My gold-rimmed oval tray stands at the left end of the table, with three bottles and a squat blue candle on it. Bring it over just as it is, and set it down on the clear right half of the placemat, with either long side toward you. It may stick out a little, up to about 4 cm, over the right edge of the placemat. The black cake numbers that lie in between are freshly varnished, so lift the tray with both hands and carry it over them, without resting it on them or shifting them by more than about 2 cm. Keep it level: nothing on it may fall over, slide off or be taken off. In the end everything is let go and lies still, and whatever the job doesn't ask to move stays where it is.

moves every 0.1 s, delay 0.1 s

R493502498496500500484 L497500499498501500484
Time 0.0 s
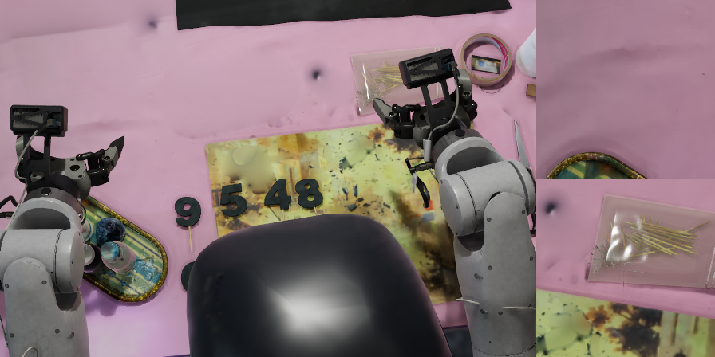C576 R549779354476559578596500529121e576774234 L427778335499561579600502500121e434769213

R486503496491499500484 L493500497496502500484
R471505493484498500473 L484500496493504499473
R461507489479499501482 L478501494490506499482
R448508483478498501473 L469502493488507500473
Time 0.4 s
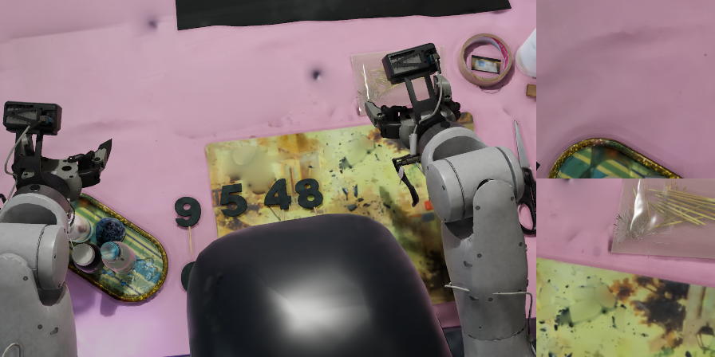C576 R542782350476572565595505529097e576773243 L424779334504568573600500494095e430769216

R442511478477497501481e562468577 L466504492486508499482
R445516473477496499472e584442596 L465508492485507499473e448481514
R459524470475497493481e554438591 L466511492486507499482e445476509
R463527469474498492473e510450571 L470519490485509500474
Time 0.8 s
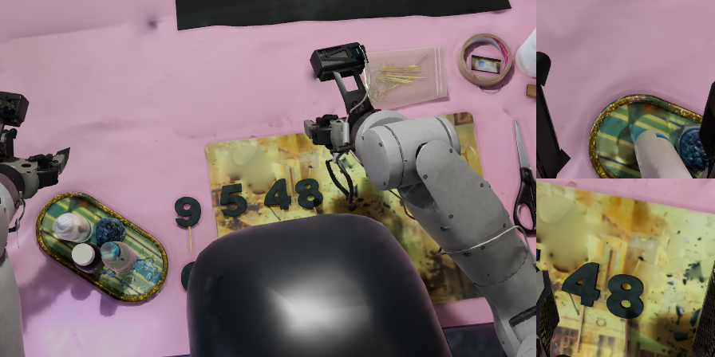C576 R516787340468588536593523528064e587764267 L412782330513581557598496483063e415764224

R457520472477498495482 L475524490484509499483
R452518470480498498473 L481527491484509499474e460471510
R448520465481497500482 L483530491484509500482e464470512
R448522463486498500488 L489533491484509499488
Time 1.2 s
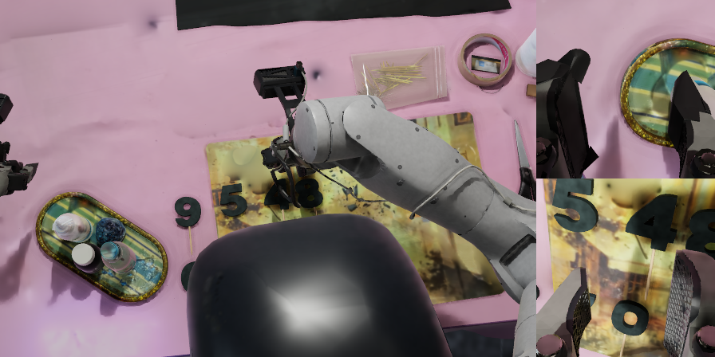C576 R498796328471596504594528522032e583753286 L404792327520591536595490471031e399754229

R448523462490499500500e460504503 L493533491484509499500
R448524459495499500500e458514489 L497533490484509499500e484478523
R451526460 L497532490484509499500
R449527455 L497531490486508499500
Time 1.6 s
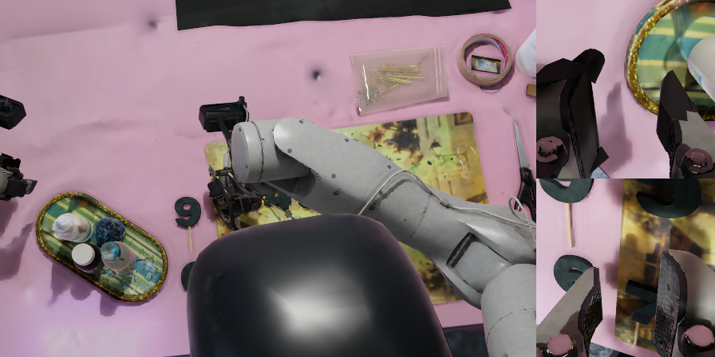C576 R478806315472596494594529520025e567756285 L402806323525596512590481462024e393746237

R451527455497499501500 L499530490487507499500
R460524464 L502526491489506499500
R467521470 L502521493491505500500
R478516479 L501514495494504500500
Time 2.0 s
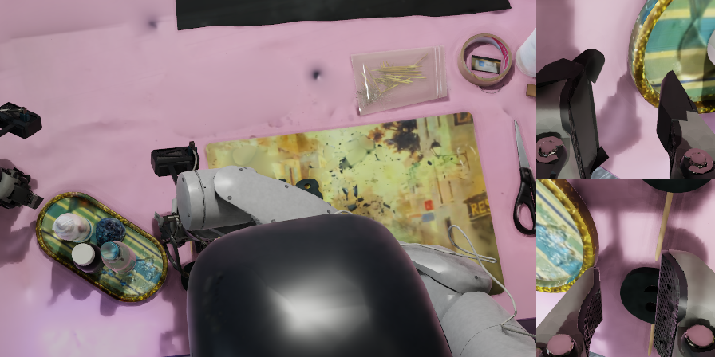C576 R461816302471595493593530520025e551763275 L401817319526596493586474457024e393742246

R485511484 L501510496495503500500
R493506493 L500505499e498492507
R497502497 L501501500e497494503
hold
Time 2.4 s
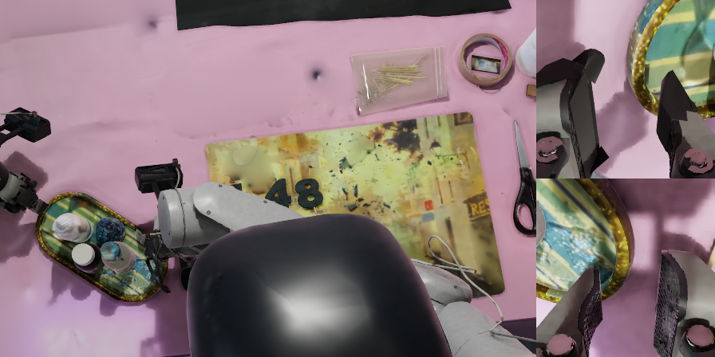C576 R455820297471595492593530520025e546764271 L402821317526596486585471456024e394740251

hold
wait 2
R498501499 L502501498
R497502498 L504502497
R497502498 L504502497
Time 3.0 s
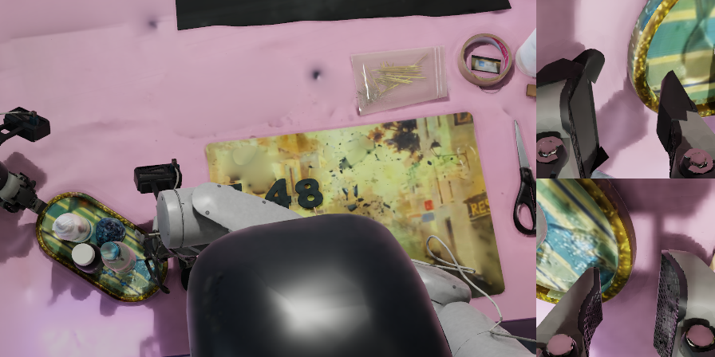C576 R455820297471595492593530520025e545764271 L402821317525596486585471456024e393739250

R497503498 L504502496e491490497
R497504498 L504503496e489487498
R497503498 L500503496
R498503499 L501504498500499500500
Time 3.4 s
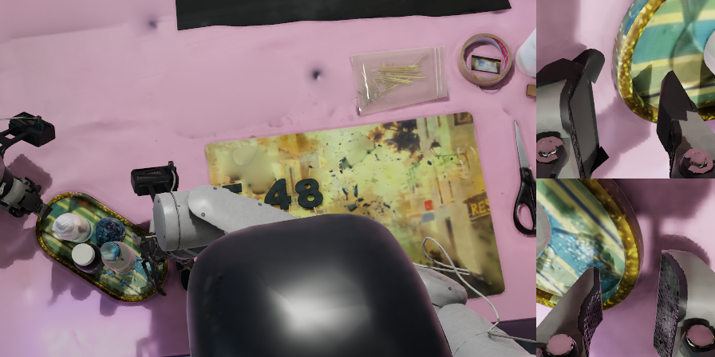C576 R454821296471595492593530520025e544764270 L404822316526596486585471456024e391737250

R499504499 L502505499
R500504499 L501504498e495492501
R500505499 L501505499e495491503
R499506499 L497505499
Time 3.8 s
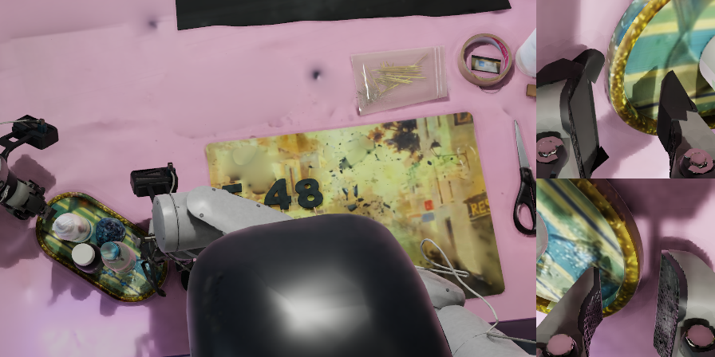C576 R453823297471595492593530520025e543764269 L405823315526596487585470457024e390736250

R499506498 L499506500
R500506498 L500506500
R500506499 L501507500
R500507499e497503491 L500507500e499495505
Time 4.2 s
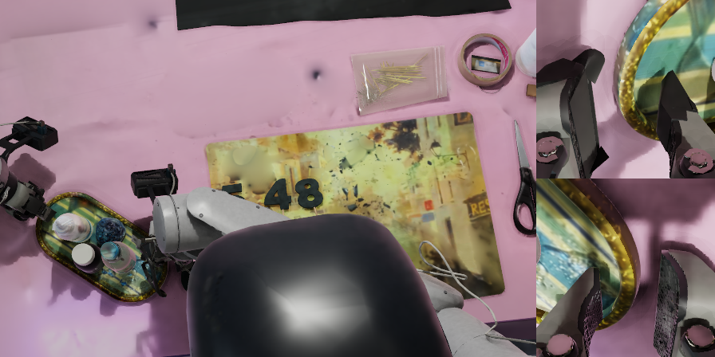C576 R453825297471595492593530521025e543764268 L404825315526596487585471457024e390735251

R501508498e497503491 L500507500e499494505
R500500500 L500500500
R500500500500500500500 L500500500500500500500
R501505503
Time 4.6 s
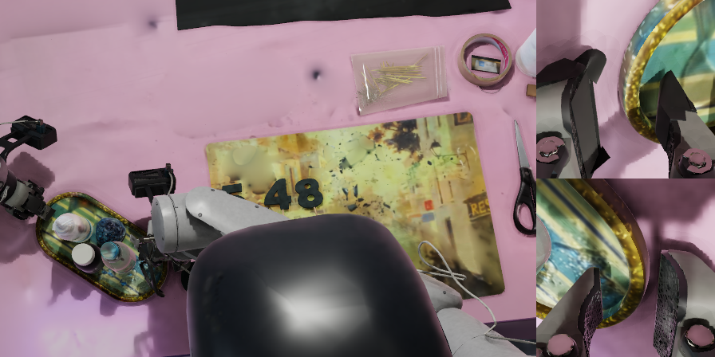C576 R452824297470595493593531521025e543764268 L404826316526596487585471457023e389734251

hold
hold
hold
hold
R501500500500500500475 L500500500500500500477
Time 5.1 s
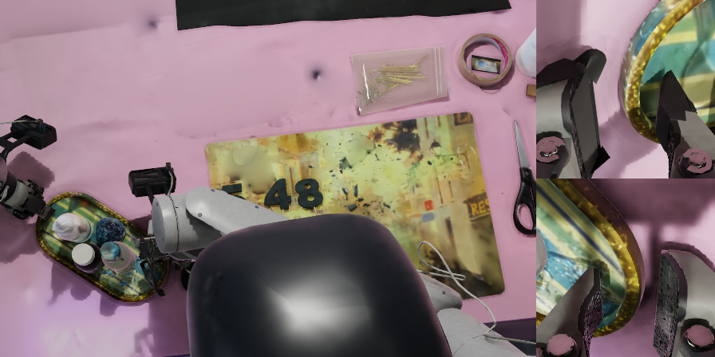C576 R452825297470595493593531521025e543764268 L404825316527596488586471457023e389734251

R501500500500500500475 L500500500500500500477
R500500500500500500486 L500500500500500500488
R500500500500500500491 L499500500500500500492
R500500500500500500491 L499500500500500500492
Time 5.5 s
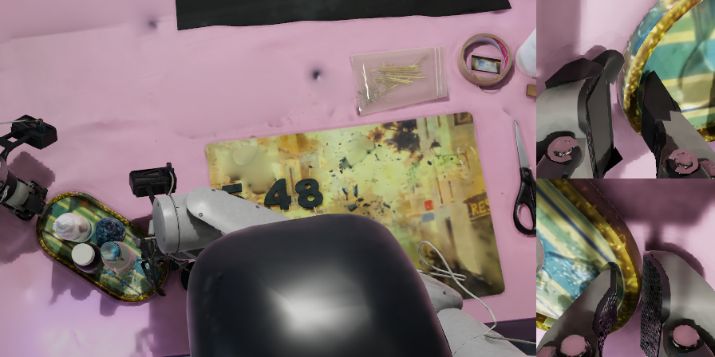C576 R453825297470595493593531521011e543764268 L404825316527596488585470457009e389734251

R500500500500500500491 L499500500500500500492
R500494500 L500495500
R501489500 L500490500
R510483504500499500491 L508483501500498500492
R519480508501497500491 L516480502500497501492
R535485515501495500491 L531484504501496500492
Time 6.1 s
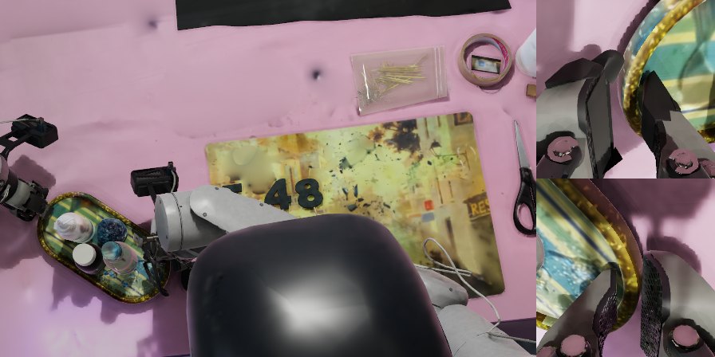C576 R455821297470595492592531523011e546764270 L407821315527595488586470459009e388733250

R546491517501494500491 L542489503501494500492e496494499
R558497521501493500491 L552494503501493499492e499497502
R563498523501492500491 L557496503500494500492
R567500524501492499491 L561498503500493499492
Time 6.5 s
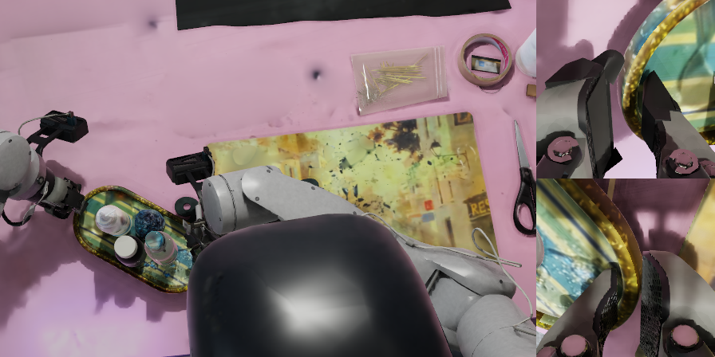C576 R474817302471595489589531533010e563764274 L424818316528596491591471469009e387732250

R567501524501493499491 L563499502500493499492
R566501523500493499491e554484509 L563500502500493499492
R566501523500493499491e553479509 L563500502501493499492
R567500526502492499491 L564499502501493499492
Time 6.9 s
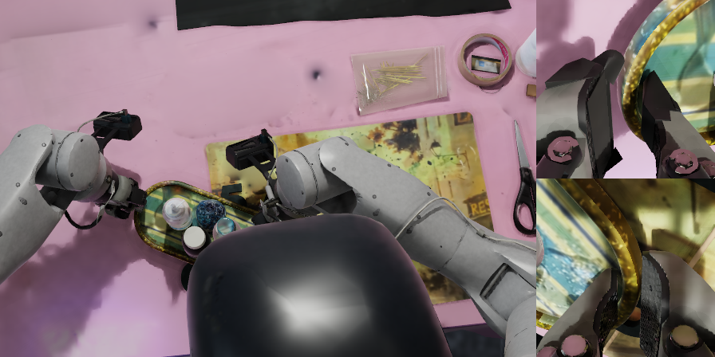C576 R499817308472595485584532543010e583761276 L447818317528596495594471481009e393737253

R566499525501492499491 L565498502500493499492
R565499524501493499491 L565498502500493499492
R565500523501493499491e540472502 L565499502500493499492
R564500522500493499491e537469503 L566499501500493499492
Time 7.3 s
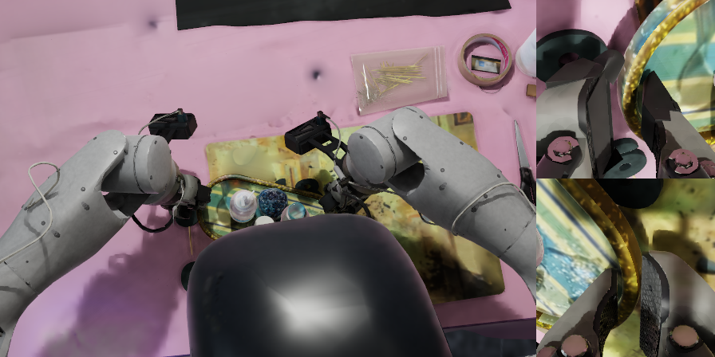C576 R524817316474595482578532554010e599753275 L472818317529596499596471493008e403743259

R566499524501492498491 L567499501500493499492
R564499525501493499491 L567498502500493499492
R563499524501493499492 L567498502500493499492
R563499523501493499492e519475501 L567498501500493499492
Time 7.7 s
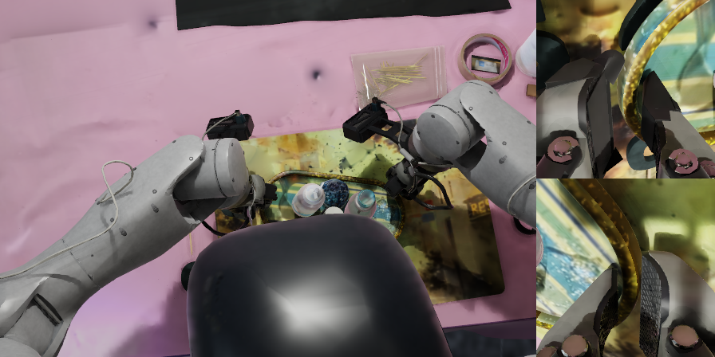C576 R549818322477595479570531564010e611743274 L497818318528596502596472505008e419750264

R562499523500493499492e516475503 L568498501500493499492e560519501
R558500522500494499492 L564500501500494499492e570526485
R552501520501495499492 L560501498499493497492
R541505515501496499492 L549505496498494497492
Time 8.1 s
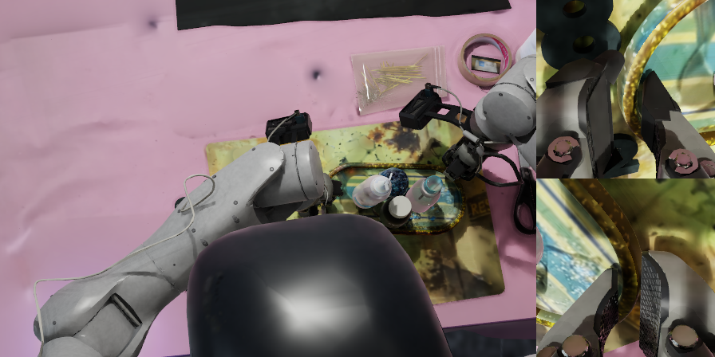C576 R572818329480595476562531572010e616736275 L521818319527596507595472515008e442757263

R532508513500497500492 L539508497498495498492
R519509510e498493508 L524509498499497499492
R509509506501500500492e498492508 L514510497
R503504504 L506506498
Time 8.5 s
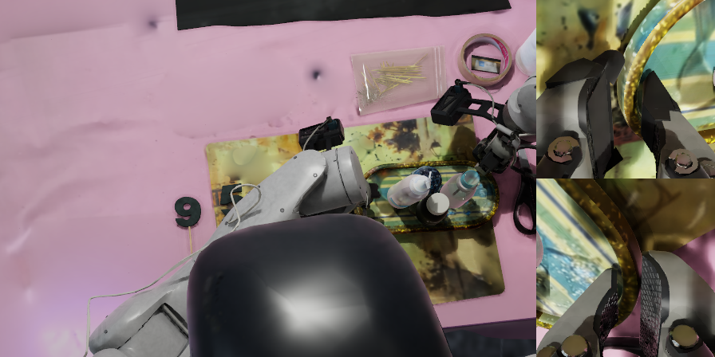C576 R584822332481595475559531575010e616735276 L533822318528596508593471521008e457759259

R501499503 L505500498
R499498504 L503498499
R499498503 L503498499
R499498503 L503498499
R499498503 L503498499
R499498503 L503499499
R499499502 L503499499
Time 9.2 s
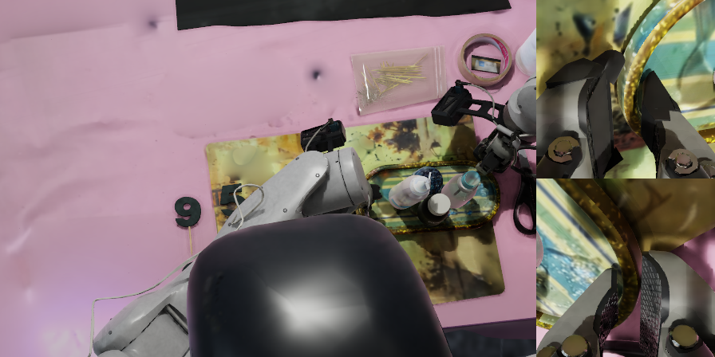C576 R584823333481595476559531575010e616734277 L534823318528596508593471521008e458759259

L502499499
L501499499
hold
R500502501 L501502499
R500505500 L501505499
R499506500 L501506499
R499506498 L500506499
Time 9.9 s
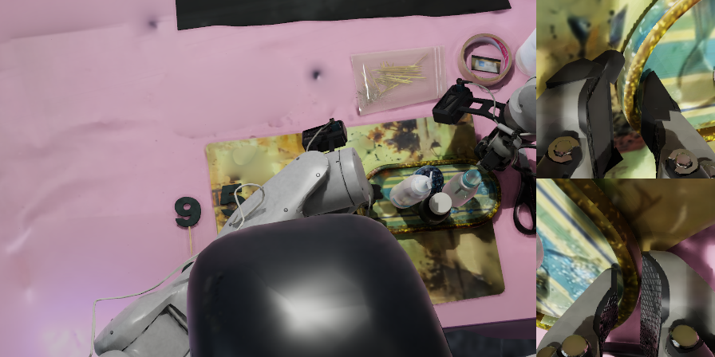C576 R584823333481595476559530575010e616733277 L534824318528596508593471521008e458759258

R499506498e498496505 L500506499
R499507498e498495506 L500507499e507503493
R500500500 L500500500
R500500500 L500500500
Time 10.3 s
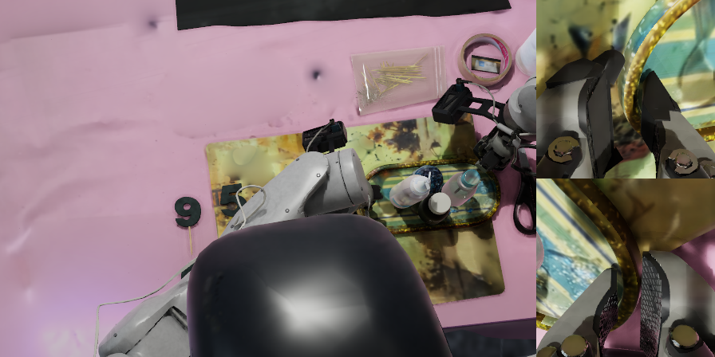C576 R584824334481595477559530575010e616732278 L534825318528596508593471520008e460759257

R500500499
hold
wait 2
R500500498500500500514 L499501501501500500514
R500500499500500500513 L499500501501500500514
